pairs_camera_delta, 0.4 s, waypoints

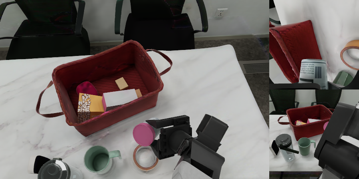R 45 129 584, -34 -16 93, 6 98 20, 58. Camera 765, -1 -47 -88

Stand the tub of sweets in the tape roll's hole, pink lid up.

position x=-2 y=+38 z=-2 rotation rx=-12.8 ry=-12.4 rz=+32.6 grip=-41
